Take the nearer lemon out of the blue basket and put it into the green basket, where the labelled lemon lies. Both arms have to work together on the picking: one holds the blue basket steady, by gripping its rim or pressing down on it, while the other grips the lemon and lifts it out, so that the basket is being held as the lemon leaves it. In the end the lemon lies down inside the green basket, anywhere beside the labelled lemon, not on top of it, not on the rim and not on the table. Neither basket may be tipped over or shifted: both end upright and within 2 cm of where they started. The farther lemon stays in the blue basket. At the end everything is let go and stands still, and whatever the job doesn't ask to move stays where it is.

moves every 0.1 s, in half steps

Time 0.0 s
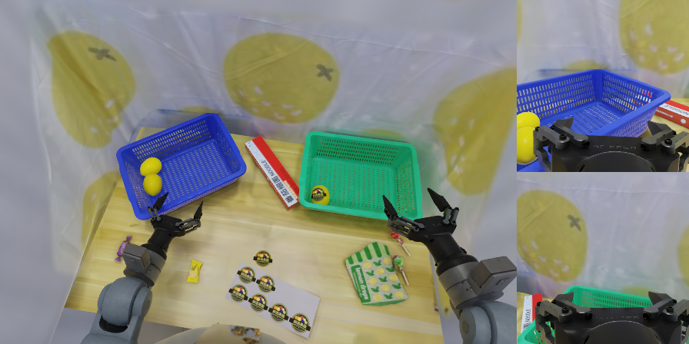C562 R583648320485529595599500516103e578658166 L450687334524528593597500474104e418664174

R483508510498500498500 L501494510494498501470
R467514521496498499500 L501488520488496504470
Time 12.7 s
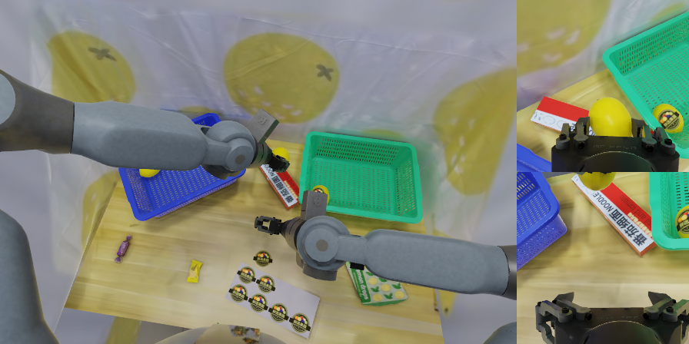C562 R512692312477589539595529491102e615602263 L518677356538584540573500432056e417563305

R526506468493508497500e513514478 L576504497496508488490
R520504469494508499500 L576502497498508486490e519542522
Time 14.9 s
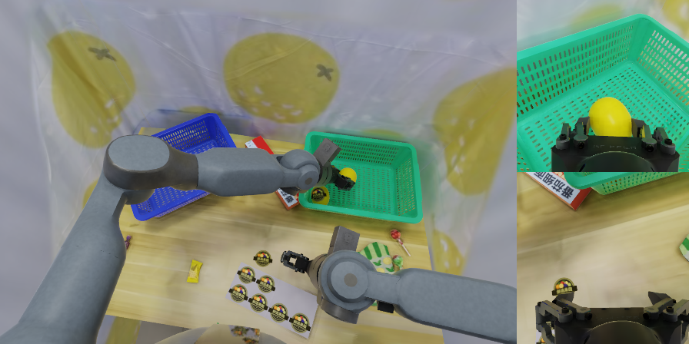C562 R530696285490597523592518466102e623603247 L572705355561574529561481423056e444614312

R510502488498502498500 L506516499
R511502490497502496500 L509514495
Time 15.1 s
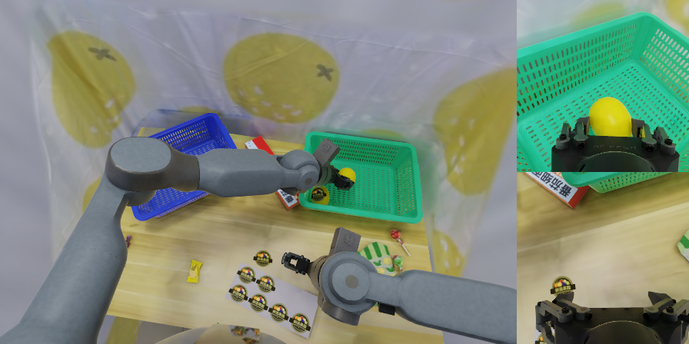C562 R531696284490597523592517465102e623603246 L572707355561574530561481423056e445616312

R511502490 L511516492e503528493
R509502491498504498500 L509516495e501532492
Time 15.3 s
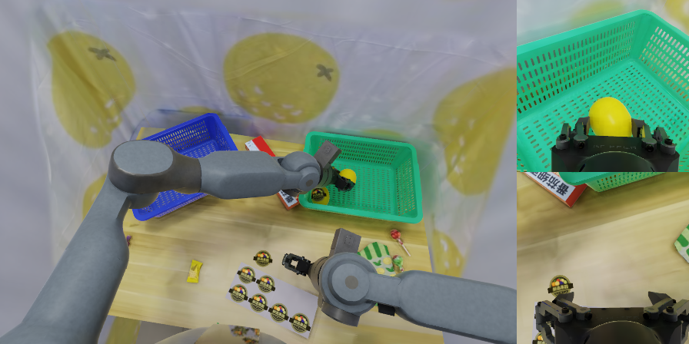C562 R531696284491597522592516465102e623603246 L573708355561574530561481423056e445618312

R509502493 L507512495
R507502495 L503506495
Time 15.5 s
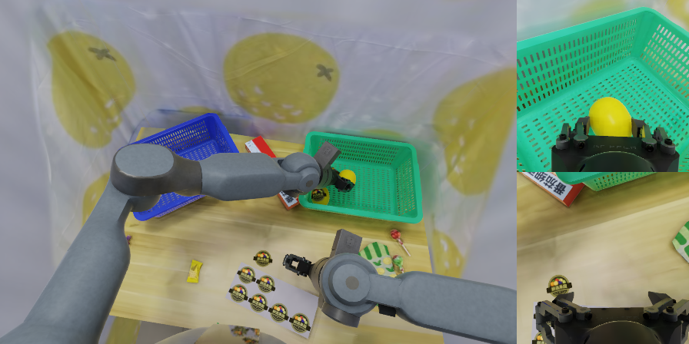C562 R531696283491597522592516464102e623603246 L573709355561574530561481423056e445619311

R506500497e500492502 L505502493
R504500499e500492502 L505500493
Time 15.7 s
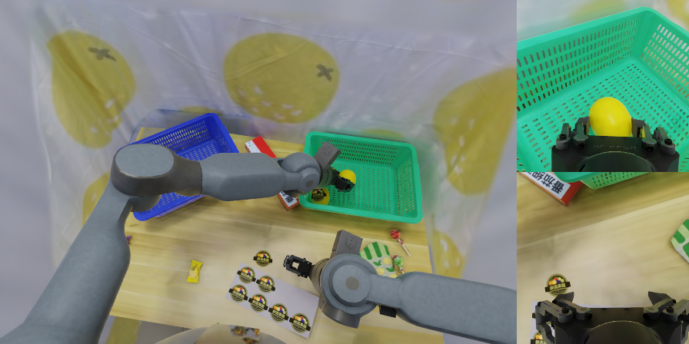C562 R532696283492597521592516463102e624603246 L573709355561574530561481423056e445619311

R503498504 L505500493
L505500493
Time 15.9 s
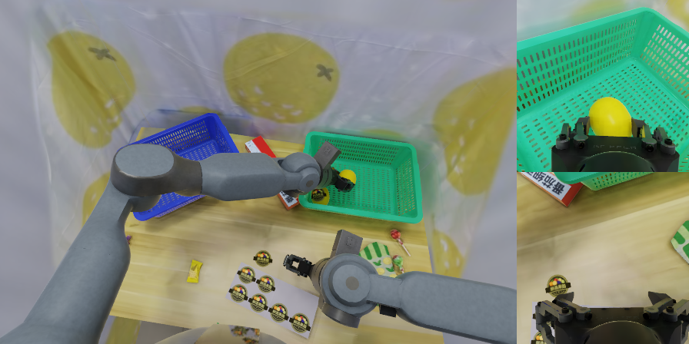C562 R532696283492597521592516463102e623602246 L573709355561574530561481423056e445619311

L503502493
L503500495
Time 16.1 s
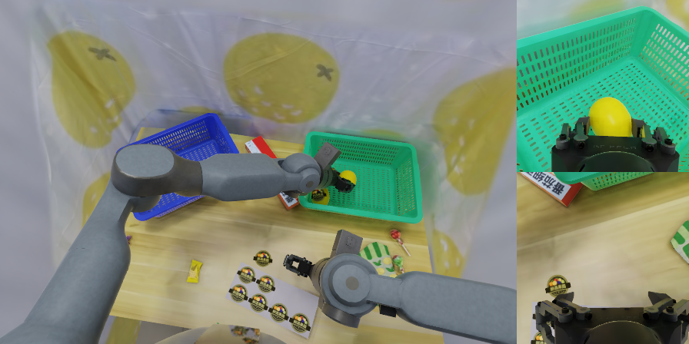C562 R532696283492597521592516463102e623602246 L573709355561574529561480423056e445620311

hold
hold
